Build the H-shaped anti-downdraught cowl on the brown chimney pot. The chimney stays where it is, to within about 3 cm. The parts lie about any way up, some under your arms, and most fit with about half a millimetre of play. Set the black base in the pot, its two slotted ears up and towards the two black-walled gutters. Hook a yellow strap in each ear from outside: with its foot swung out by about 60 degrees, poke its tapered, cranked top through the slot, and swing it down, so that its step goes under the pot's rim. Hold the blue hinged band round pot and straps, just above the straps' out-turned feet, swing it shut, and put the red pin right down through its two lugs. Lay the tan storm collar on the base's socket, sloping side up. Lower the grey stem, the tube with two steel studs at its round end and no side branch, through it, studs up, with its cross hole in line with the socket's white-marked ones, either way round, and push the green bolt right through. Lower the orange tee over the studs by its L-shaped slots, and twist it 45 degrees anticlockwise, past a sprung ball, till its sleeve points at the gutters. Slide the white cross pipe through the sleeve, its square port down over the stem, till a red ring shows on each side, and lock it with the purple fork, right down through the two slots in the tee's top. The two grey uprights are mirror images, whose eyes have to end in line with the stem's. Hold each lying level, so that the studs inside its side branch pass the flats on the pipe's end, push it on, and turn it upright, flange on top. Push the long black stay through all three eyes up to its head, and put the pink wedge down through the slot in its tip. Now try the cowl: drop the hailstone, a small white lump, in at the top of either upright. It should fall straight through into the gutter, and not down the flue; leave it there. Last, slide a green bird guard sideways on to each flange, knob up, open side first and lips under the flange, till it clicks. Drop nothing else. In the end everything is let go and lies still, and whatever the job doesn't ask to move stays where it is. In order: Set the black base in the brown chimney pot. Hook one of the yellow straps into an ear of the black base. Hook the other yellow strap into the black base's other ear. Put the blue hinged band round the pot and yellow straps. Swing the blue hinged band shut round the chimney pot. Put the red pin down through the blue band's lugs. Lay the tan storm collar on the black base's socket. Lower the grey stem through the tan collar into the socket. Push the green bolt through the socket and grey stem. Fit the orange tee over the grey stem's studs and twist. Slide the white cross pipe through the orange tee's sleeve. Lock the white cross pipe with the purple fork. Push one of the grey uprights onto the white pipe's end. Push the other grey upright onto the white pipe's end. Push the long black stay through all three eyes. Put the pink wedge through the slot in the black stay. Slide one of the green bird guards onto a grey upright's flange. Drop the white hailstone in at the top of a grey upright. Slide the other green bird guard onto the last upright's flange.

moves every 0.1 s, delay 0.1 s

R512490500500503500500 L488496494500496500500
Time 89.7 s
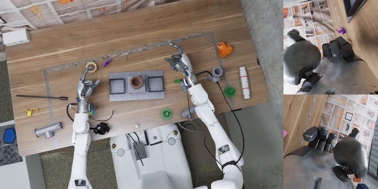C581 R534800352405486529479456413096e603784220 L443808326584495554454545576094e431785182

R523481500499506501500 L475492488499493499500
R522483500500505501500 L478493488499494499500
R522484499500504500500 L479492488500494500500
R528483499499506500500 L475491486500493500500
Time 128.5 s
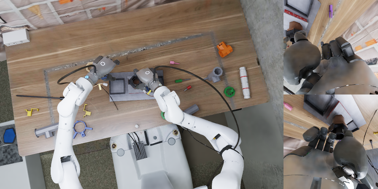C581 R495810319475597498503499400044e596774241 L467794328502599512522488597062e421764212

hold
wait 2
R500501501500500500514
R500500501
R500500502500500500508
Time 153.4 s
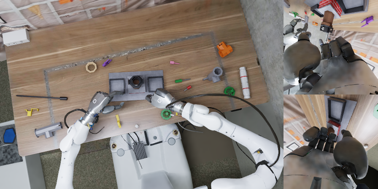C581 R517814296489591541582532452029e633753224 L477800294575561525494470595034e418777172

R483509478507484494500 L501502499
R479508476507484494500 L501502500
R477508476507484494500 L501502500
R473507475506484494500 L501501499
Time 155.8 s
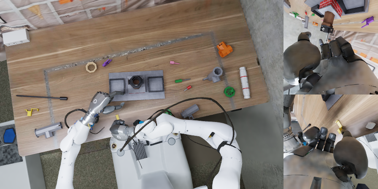C581 R471826260485582555597501525029e591772246 L477801293575561524494470595034e418777172

R495500498
R497499499
hold
hold
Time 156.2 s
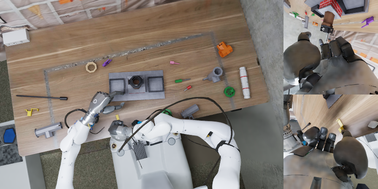C581 R470826260485582555597500526029e589772246 L477801293575561524494470595034e418777172

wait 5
R500509503
R499516505
R500514504
R499512502
R498511502
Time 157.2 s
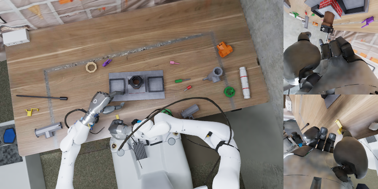C581 R470831262485582555597500526029e589772246 L477801293575561524494470595034e418777172

R499511502
R499509501
R499508501
R499508501
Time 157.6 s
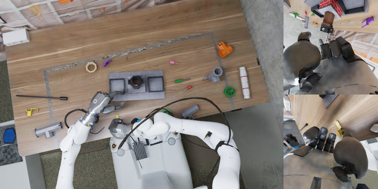C581 R469834263485582555597500526029e588772246 L477801293575561524494470595034e418777172

R500506500
R500506501500500501495
R499506501500500501495
R501506501
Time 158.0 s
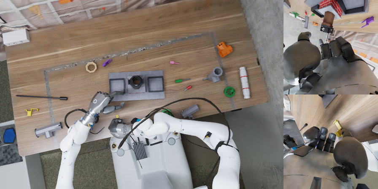C581 R469836263484582555596501526027e588773245 L477801293575561524494470595034e418777172

R501504500
hold
hold
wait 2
R500500500500500500475
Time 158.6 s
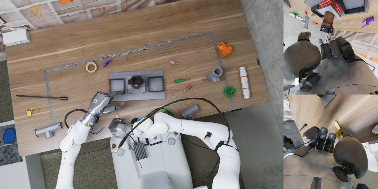C581 R469837263484582555597501526026e588773245 L477801293575561524494470595034e418777172

R500500500500500500475
R500500500500500500493
R500500500500500500493
R500500500500500500493
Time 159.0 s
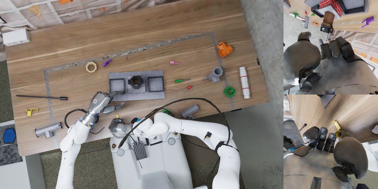C581 R469837263484582555597501526009e588773245 L477801293575561524494470595034e418777172

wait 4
R500489500
R500478501
R499472503
R499472505
R500483503
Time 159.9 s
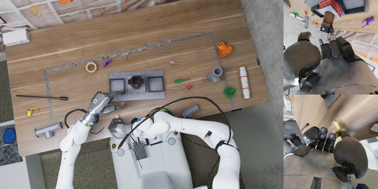C581 R469831263485583554597501526009e588772246 L477801293575561524494470595034e418777172

R500492503
R501498502
R501499502
R500499502
R500499502
R500499502
R500498501
R500498501
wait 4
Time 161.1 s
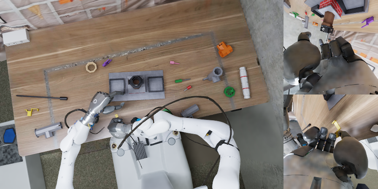C581 R469828263484582555597501526009e589771247 L477801293575561524494470595034e418777172

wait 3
R513499508499505502493
R526498516498509505493
R523500514499508504493
R524500513499509504493
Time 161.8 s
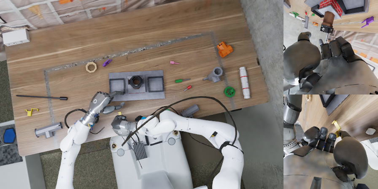C581 R474826267485582555598505519009e595771245 L477801293575561524494470595034e418777172

R526498515498511505493
R531499518498512505493
R530499518497512505493
R531498518497514506493
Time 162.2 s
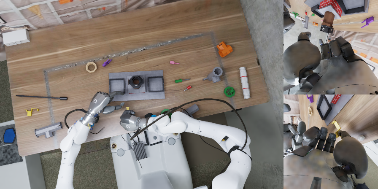C581 R484825274487582556599512505009e607770239 L477801293575561524494470595034e418777172

R526499517498512505493
R526499516497512505493
R528498518496515506493
R522499515497511504493
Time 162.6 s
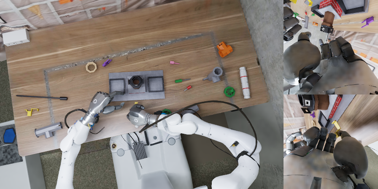C581 R494824281491583554597520486009e616768233 L477801293575561524494470595034e418777172

R519500513497512504493
R519497517496515505493
R524497521495518506493
R524497521495518506493
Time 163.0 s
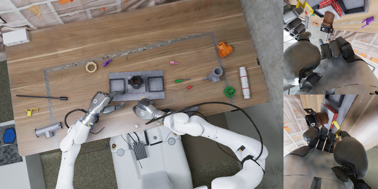C581 R502822288495586552591526467009e622767227 L477801293575561524494470595034e418777172

R523498520494519505493
R521498520494518505493
R519496520494518506493
R518496520494518506493
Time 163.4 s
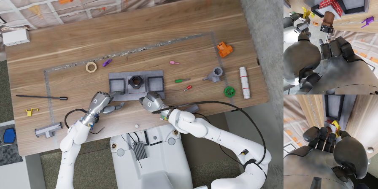C581 R511820296501589545577528443009e624767223 L477801293575561524494470595034e418777172

R516496519493518505493
R515496519493518505493
R514495520493518506493
R514495520492517506493
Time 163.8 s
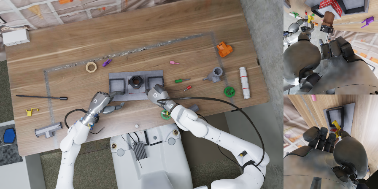C581 R517819304504593536558527423009e623770221 L477801293575561524494470595034e418777172

R510495519492517505493
R508494519493518505493
R501493518492517506493
R499494517492517506493
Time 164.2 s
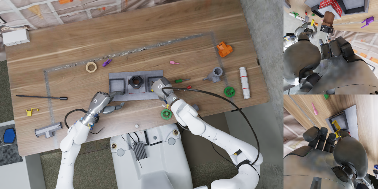C581 R522817311505597523535520409009e617774222 L477801293575561524494470595034e418777172

R496493518492517506493
R493494516491517505493
R489494514492515505493
R487493511494512505493
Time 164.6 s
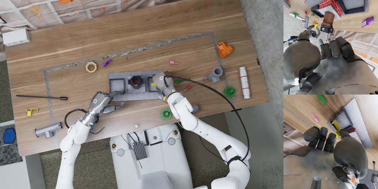C581 R521815318503599510511510401009e607779227 L477801293575561524494470595034e418777172

R490496507496508503493
R491497503498504502493
R491498501
R492498500
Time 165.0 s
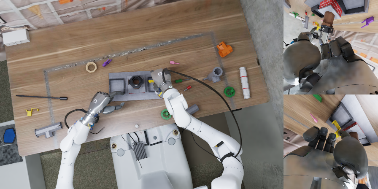C581 R518813320499600505501505400009e599780231 L477801293575561524494470595034e418777172

R492498500
R492497500e497495510
R492498500e498494510
R496499500
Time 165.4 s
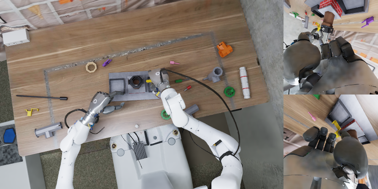C581 R515812320499600505500505400009e597780233 L477801293575561524494470595034e418777172

hold
hold
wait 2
R499501501498501499493
R497500501498501498493
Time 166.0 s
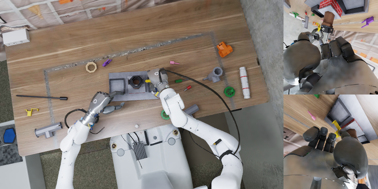C581 R514812320499600505500505400009e597779234 L477801293575561524494470595034e418777172

R495498501
R496499500
hold
hold
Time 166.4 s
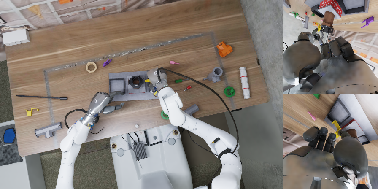C581 R513812320501600504500504400009e596778235 L477801293575561524494470595034e418777172

hold
hold
R498499499
R498499499
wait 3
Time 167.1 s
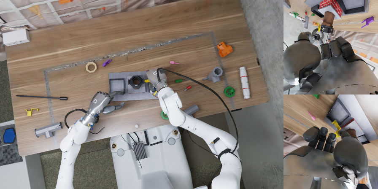C581 R513812320501600504500504400009e595779236 L477801293575561524494470595034e418777172

hold
R498499500
R496498500
R494497500
R494498500
R494498500e499493509
R495498500e501492510
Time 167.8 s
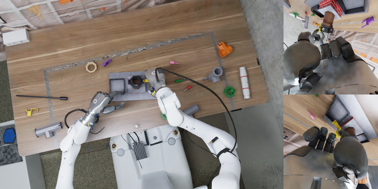C581 R511811320500600503500503400009e594778237 L477801293575561524494470595034e418777172

R498498501
hold
hold
hold
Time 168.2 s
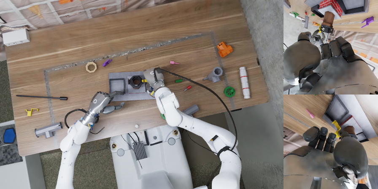C581 R509810320500600504500504400009e594777238 L477801293575561524494470595034e418777172

hold
R501501500499500505493
R501502500499500511493
R503503500499500515493
R503504500499500516493
R504504500500501517493
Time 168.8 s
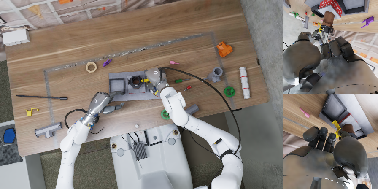C581 R509811320485599502500502400009e599779233 L477801293575561524494470595034e418777172

R504504500500501517493
R504505499499501517493
R504505499499501517493
R504506500499501517493
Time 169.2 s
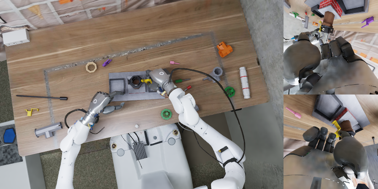C581 R509812320461592502500502400009e604783222 L477801293575561524494470595034e418777172

R503507500499501517493
R503507500499501516493
R503507500499501515493e504504483
R503507500499501513493e503503487
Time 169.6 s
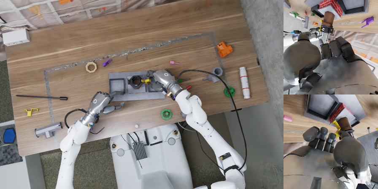C581 R509813320441581501499501400009e605786214 L477801293575561524494470595034e418777172

R503507500499500512493
R502507500499500511493
R502507501499501511493
R501506500499501512493
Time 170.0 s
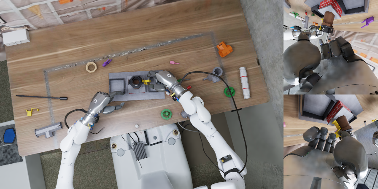C581 R509815320428569501499500400009e605787210 L477801293575561524494470595034e418777172

R502506500499501512493
R502506500499501511493
R501506500499501511493
R500505500499500511493
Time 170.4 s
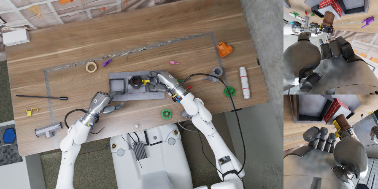C581 R509816320418557501499500400009e603788208 L477801293575561524494470595034e418777172

R501505501499500512493
R500504501499500511493
R500504501499501510493
R499502501499501506493
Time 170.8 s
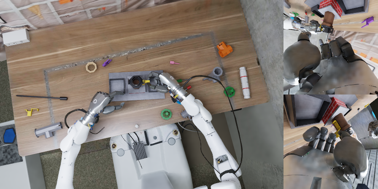C581 R509817320410543500499499400009e600789208 L477801293575561524494470595034e418777172

hold
hold
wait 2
R500500500500500500509
hold
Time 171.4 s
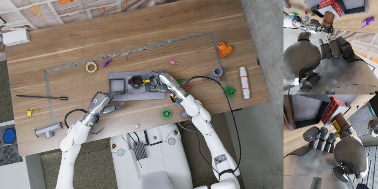C581 R509818320408540500499498400009e599790209 L477801293575561524494470595034e418777172

R500500501500500500514
R500500502500500500505
R500499501500500500507
R500499500500500500506
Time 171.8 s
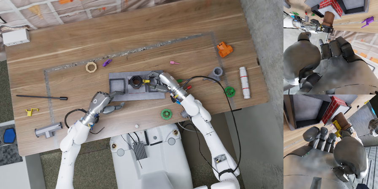C581 R509818320408540501498498400015e599790209 L477801293575561524494470595034e418777172

R500499500500500500510
R500500500500499500508
hold
hold
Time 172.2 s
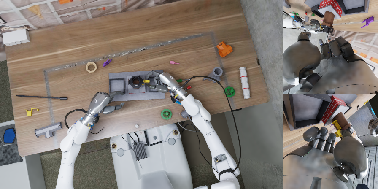C581 R509818320408540500499498400024e599790209 L477801293575561524494470595034e418777172

hold
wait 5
R505494500 L485503498498495501500
R510489500 L471506496496490501500
R511490501 L473506496496491501500
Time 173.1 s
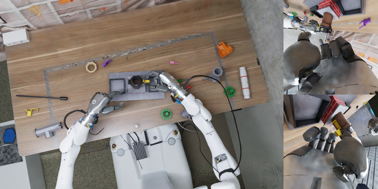C581 R509816320408540499500498400025e600789209 L474802293574562526490472595034e418777170

R512490500 L474505495496492501500
R514487500 L468505495496490501500
R517484501 L462507495495488501500
R512490501 L477504496497493500500
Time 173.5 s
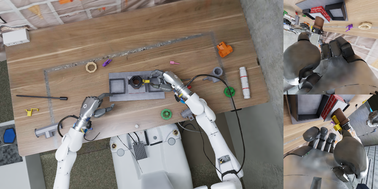C581 R514812320408540499500498400025e603788208 L462805292569565532477478595034e415774161

R510493500 L478503496497493501500
R509493499 L470504496496490501500
R511491501 L463507494495488501500
R507494501 L477504496497493501500
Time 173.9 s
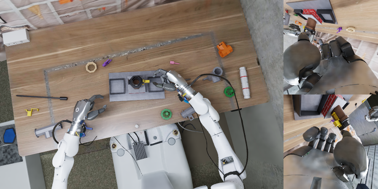C581 R518808320408540499500498400025e606787207 L450807290564567537465483592034e414771155

R504498500 L477503496497493501500
L470504496496490501500
L463507495495488502500
L478503496497493501500
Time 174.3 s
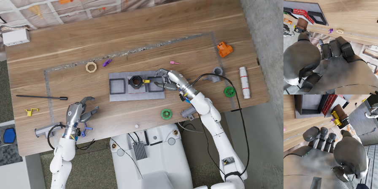C581 R519807320408540500500498400025e607787206 L439810289558570541454488588034e413768149

L478502497497493501500
L470505496496491501500
L463507495495489502500
L477503497497493501500
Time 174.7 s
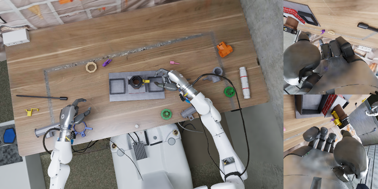C581 R519807320408540500499498400025e607787206 L428812287552574543443492582034e413766145

L478501497497493501500
L471504496496491501500
L463506495495489502500
L477503497497493501500
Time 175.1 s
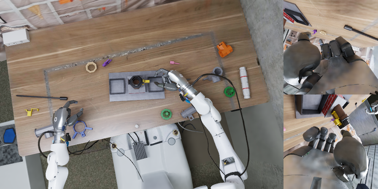C581 R519807320408540500499498400025e607787206 L417814286545577545434495575034e413765142

L478502497497493501500
L472505496496490501500
L464507495495488502500
L478503497497493501500e497495500
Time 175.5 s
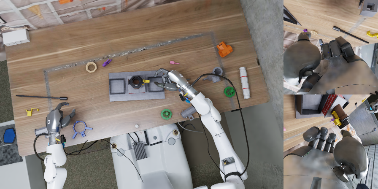C581 R519807320408540500499498400025e607787206 L406817284538580545425498566034e414764141

L478502498497494501500e496495501
L471505497496492502500
L464506496495489502500
L477502498497493501500
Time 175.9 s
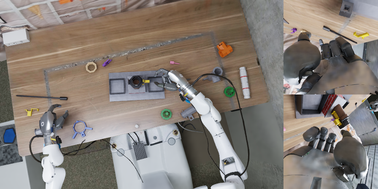C581 R519807320408540500499498400025e607787206 L395819282532584545418500557034e413763141

L477501499497493501500
L470504498496491502500
L464505497495489502500
L478503498497494501500
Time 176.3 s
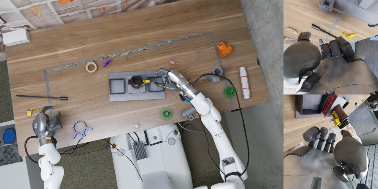C581 R519807320408540500499498400025e607787206 L384822281525587543411502546034e412764143

L478503498497494501500
L471506497495491502500
L463506497494489502500
L479503499497494501500
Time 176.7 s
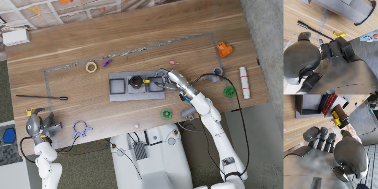C581 R519807320408540500499498400025e607787206 L373824279518590540407503536034e411764146

L478503499497494501500
L471507497495492502500
L463507496494489503500
L478503498497494502500
